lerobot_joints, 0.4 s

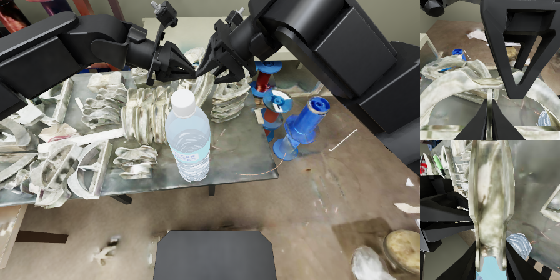R joints -57 18 52 -104 -104 -66 62, 533 36 182, -2 70 -72, 3 -72 -70, 30. L joints 60 -41 -67 86 69 -47 -30, 558 66 169, 4 -87 -48, -100 -5 1, 5. Torso joints 20. Base. Camera 219 25 456, 50 0 -87, 1 -100 0
{"right_j1.pos": -56.7, "right_j2.pos": 17.7, "right_j3.pos": 51.6, "right_j4.pos": -104.3, "right_j5.pos": -103.9, "right_j6.pos": -66.4, "right_j7.pos": 62.1, "right_grip.pos": 30, "left_j1.pos": 60.3, "left_j2.pos": -41.2, "left_j3.pos": -66.8, "left_j4.pos": 85.8, "left_j5.pos": 69.4, "left_j6.pos": -47.4, "left_j7.pos": -30.5, "left_grip.pos": 5, "t1.pos": 20.0, "forward.pos": 0.0, "left.pos": 0.0, "turn_left.pos": 0.0}

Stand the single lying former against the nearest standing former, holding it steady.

{"right_j1.pos": -56.4, "right_j2.pos": 17.5, "right_j3.pos": 52.0, "right_j4.pos": -104.5, "right_j5.pos": -105.1, "right_j6.pos": -65.9, "right_j7.pos": 61.3, "right_grip.pos": 0, "left_j1.pos": 60.0, "left_j2.pos": -41.1, "left_j3.pos": -66.9, "left_j4.pos": 85.6, "left_j5.pos": 69.1, "left_j6.pos": -47.8, "left_j7.pos": -30.0, "left_grip.pos": 0, "t1.pos": 20.0, "forward.pos": 0.0, "left.pos": 0.0, "turn_left.pos": 0.0}
